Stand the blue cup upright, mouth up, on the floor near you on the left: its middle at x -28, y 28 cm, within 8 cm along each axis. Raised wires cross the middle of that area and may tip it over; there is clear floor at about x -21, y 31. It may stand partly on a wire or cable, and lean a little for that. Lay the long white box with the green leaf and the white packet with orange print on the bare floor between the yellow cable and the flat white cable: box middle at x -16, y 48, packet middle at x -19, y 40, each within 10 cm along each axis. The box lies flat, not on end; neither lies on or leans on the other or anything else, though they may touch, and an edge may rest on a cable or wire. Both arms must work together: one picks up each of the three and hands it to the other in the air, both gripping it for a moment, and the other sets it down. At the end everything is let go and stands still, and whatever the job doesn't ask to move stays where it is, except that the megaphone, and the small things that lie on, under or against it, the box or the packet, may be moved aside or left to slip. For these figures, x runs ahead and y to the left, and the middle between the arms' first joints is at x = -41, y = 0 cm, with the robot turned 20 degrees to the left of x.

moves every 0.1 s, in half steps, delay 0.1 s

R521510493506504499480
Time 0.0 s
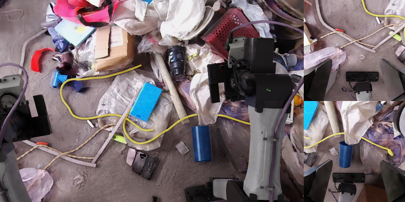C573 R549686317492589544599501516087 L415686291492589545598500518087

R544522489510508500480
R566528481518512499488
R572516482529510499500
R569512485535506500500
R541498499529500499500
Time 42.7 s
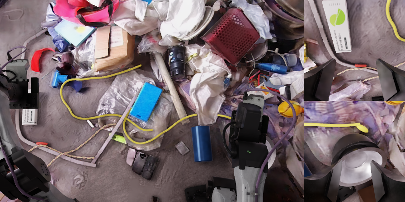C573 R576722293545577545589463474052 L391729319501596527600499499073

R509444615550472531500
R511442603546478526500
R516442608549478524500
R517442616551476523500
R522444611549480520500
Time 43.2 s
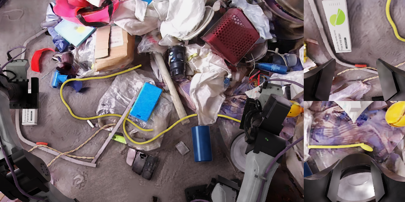C573 R582721304530578555595483472052 L391729319501596527600499499073

R519456603544482514500
R513460593539482507500
R512464585536484502500
R514464575534488502500
R510460562533488499500
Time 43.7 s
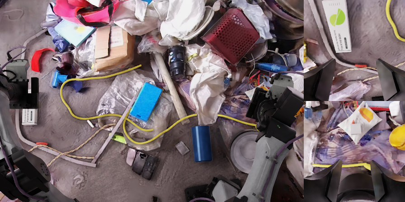C573 R587724316519575563596498474052 L391729319501596527600499499073

R507462554529490499500
R506468550525490498500
R504474547523490498500
R505476545523490498500
R503476543523492498500
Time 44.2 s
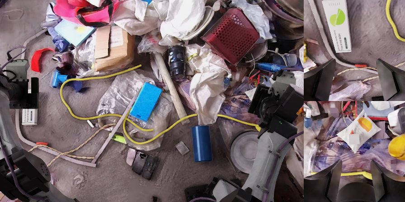C573 R590725320518573566597499474052 L391729319501596527600499499073

R503480541521492497500
R500482538518492499500
R498480534518492499500
R495476530518492499500
R495472528518492499500
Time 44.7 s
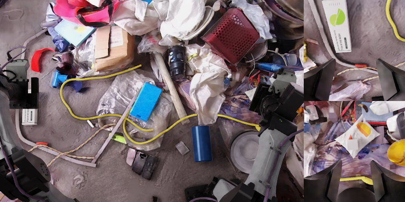C573 R591726322519571567597499474052 L391729319501596527600499499073

R493474527518492499500
R493474527518492499500
R493474527518492499500
R493472527518492501500
R493472527518492501500
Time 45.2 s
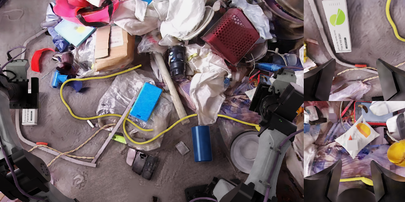C573 R591726323519571568597499475052 L391729319501596527600499499073

R494474523516492501500
R494476521514494500500
R497478520514494500500
R497478520512494500500
R497478518512494498500
R497478518512494498500
R497478518512494500500
R497478518512494500500
R497478518512494498500
R497478518512494498500
R497478518512494498500
R497478518512494498500
R499494528512498498500
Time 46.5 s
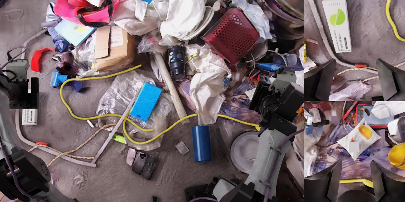C573 R590726323517570569597500476052 L391729319501596527600499499073

R500510535510500500500
R500530535508502499500
R501538533506504501500
R502532527506504501500
R506520523506506499500
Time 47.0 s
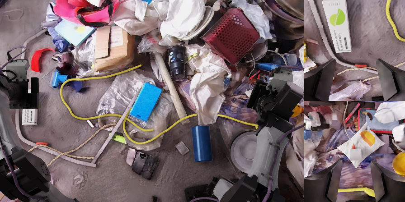C573 R590731327517568572597500477052 L391729319501596527600499499073

R507514519507506497500
R504514515504506499500
R502512512504504499500
R505512509
R503514507
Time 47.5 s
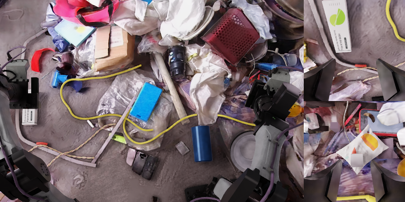C573 R591734329517566573597501477052 L391729319501596527600499499073

R503516507
R503514507
R503508509
R503504507
R503502507
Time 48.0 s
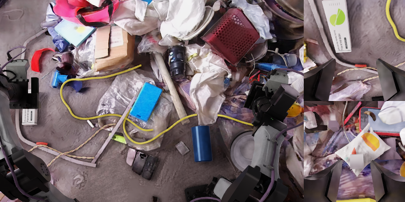C573 R591737329517566573597501477052 L391729319501596527600499499073

R501502504
R501502504
R501502504
R501502504500504500460
R501502504500504500460
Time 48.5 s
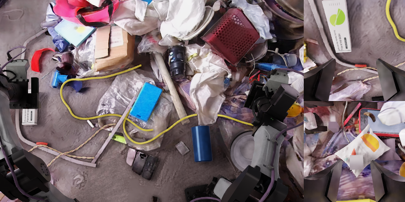C573 R591736330517566574597501477044 L391729319501596527600499499073

R501502504500504500464
R501502504500504500486
R499502504500504500489
R501502504500504500489
R501502504500504500489
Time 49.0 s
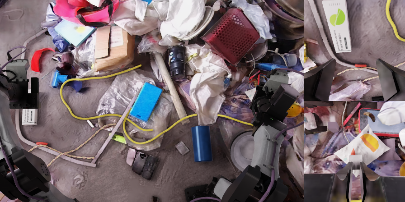C573 R591737330517566573597500477012 L391729319501596527600499499073

hold
hold
hold
hold
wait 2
R499478496
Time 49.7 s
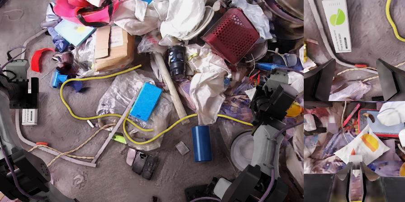C573 R591737330519565573597500475012 L391729319501596527600499499073

R499454492
R498426488
R496398485
R497388483
R481392483506496503490 L517500505499500494500
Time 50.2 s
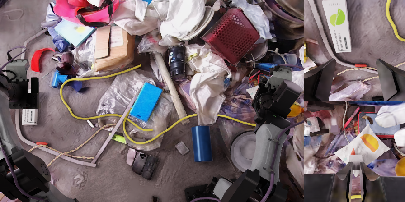C573 R591729330518566573597501475012 L391729319501596527600499499073

R463404480503492507490 L535502510500502490500
R455418478502488511490 L546500514500502486500
R431436486506482513490 L568500517499502480500
R412452493511474518490 L582500518498502473500
R397464497513470520490 L592498519497502469500
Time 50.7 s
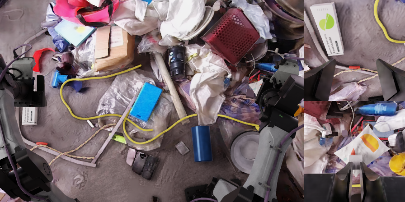C573 R586716329515565575598503478012 L398729321507596528600494496073

R397470497514470523490 L598496518495500467500
R396480491512470524490 L599496517495500467500
R396486489512468524490 L601498517493500466500
R423484489509476518490 L573502510492498472500
R425480487511476518490 L574500508490498472500
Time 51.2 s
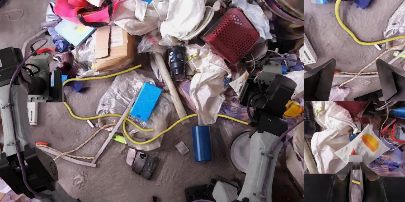C573 R570715330495561579599515494012 L416727324523594527597478493073

R421476487513474518490 L578500507489498470500
R408478483515470521490 L592500507485500467500
R427474488513474516490 L576506507486500473500
R429472486515474517490 L577506501485500471500
R426470484515474519490 L580504497481498470500
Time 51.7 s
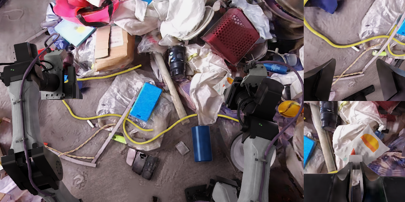C573 R558715328481559578597524506012 L429724325535591525594467492073

R413472477515470521490 L592500495479498466500
R430470482513474516490 L573502498482500473500
R433472479513474518490 L576500492480500472500
R429474474513472518490 L579496491479498470500
R417476466512468522490 L591492489475498467500
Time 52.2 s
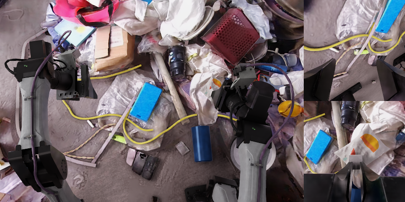C573 R547714326467554577593532518012 L443723324547587519589454493073

R434472473511474518490 L574496492478500474500
R438470471511474518490 L577494491476500474500
R435472465511472518490 L578490485474500471500
R422474455511468522490 L588486480471500469500
R439474463509472518490 L572492484474500473500
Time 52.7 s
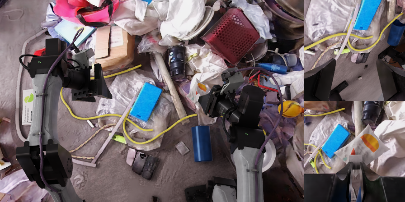C573 R534714321450549572586541531012 L458719322559580510581441496073

R442472462509472518490 L572488482472498473500
R440474458509470520490 L574486480470498473500
R428476445509466522490 L585480476466500470500
R444476456507472517490 L570486481471500477500
R449474455507474517490 L571484477467500476500
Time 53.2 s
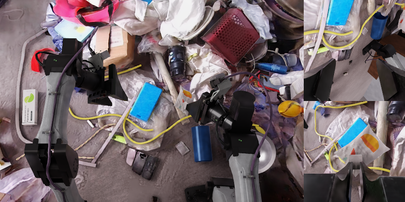C573 R524714314436543564576548543012 L472715318569573501573431501073

R449474451507472519490 L571480475465500476500
R443478442507468519490 L580474471462500473500
R455476454507474517490 L565482476467500478500
R464476462506478515490 L561488484471498481500
R473476467506480513490 L556494493474498486500
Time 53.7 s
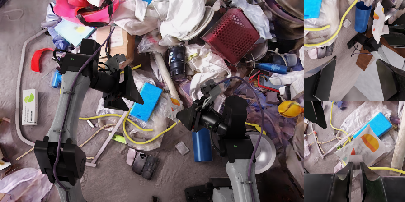C573 R516714308426538555566554552012 L485710313576565490565425507073

R473478465506480511490 L557498497476498486500
R475480467507482509490 L555502501478498488500
R479480470507484509490 L544504505482498489500
R486482475507488507490 L536506514488496490500
R489482480507490507490 L532508517491496492500
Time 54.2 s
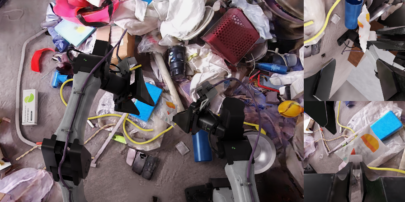C573 R513713305422536551562556555012 L493709310578561484562423515073

R491482482507490507490 L529510519493498493500
R491482482507490507490 L530512517493498493500
R491482482507490505490 L529512519493498493500
R493484483505490505490 L529514519493498493500
R493482483505490505490 L526514516493498493500
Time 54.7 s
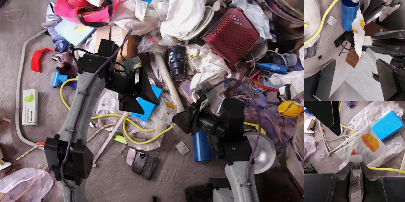C573 R513713305421535551561557555012 L497709311579560485562423516073

R492482485505490505490 L522512516493500493500
R492484485505492505490 L516512515493500493500
R492484485505492505490 L512512514493500493500
R492484485505492505490 L510510512493498495500
R492484485505492505490 L510510512493500495500
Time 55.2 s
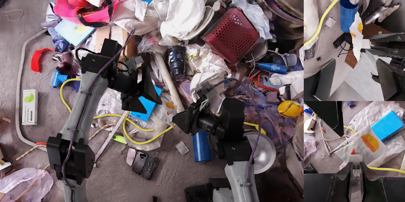C573 R513713305421535551561557555012 L498709312579560484562423516073

R492484485507492505490 L510510512495500495500
R494486485505492505490 L510510512495500493500
R496490489504494503490 L511510510493500495500
R497494493 L511510510493500495500
R497496493 L511510510493500495500
